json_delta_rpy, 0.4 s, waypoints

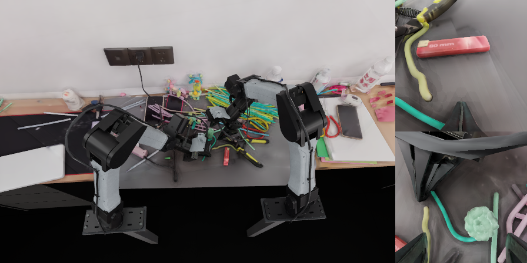R 304 -70 62, -29 58 -76, 93 34 -9, 68. L 227 -30 13, -16 -81 -57, -96 25 -9, 0. Camera -146 24 861, 49 -2 -87, -6 -100 -1

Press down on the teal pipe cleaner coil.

{"right": {"position": {"x": 24.7, "y": -31.0, "z": 75.5}, "rotation": {"roll": 1.7, "pitch": -4.0, "yaw": 0.4}, "grip": 0.70}, "left": {"position": {"x": 5.9, "y": -1.3, "z": 40.2}, "rotation": {"roll": -2.9, "pitch": -4.7, "yaw": 0.7}}}
